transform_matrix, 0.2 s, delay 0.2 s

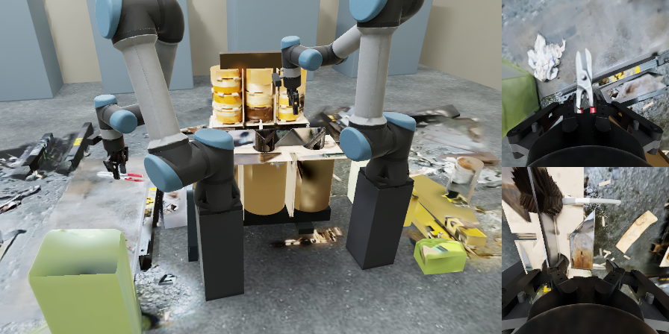R 429 -103 134, 8 -14 -99, 99 -13 10, 85. L 326 641 -28, 0 0 -100, 89 -45 0, 37. Camera -962 444 653, 85 -22 -48, -25 -97 0
right matrix: 0.144 0.986 0.081 0.429 0.982 -0.132 -0.135 -0.103 -0.123 0.099 -0.988 0.134; gripper: 0.085
left matrix: 0.455 0.891 0.000 0.326 0.891 -0.455 -0.002 0.641 -0.002 0.001 -1.000 -0.028; gripper: 0.037

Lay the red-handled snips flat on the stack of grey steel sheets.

left matrix: 0.264 0.965 -0.003 0.324 0.965 -0.264 -0.003 0.617 -0.003 -0.003 -1.000 0.082; gripper: 0.000
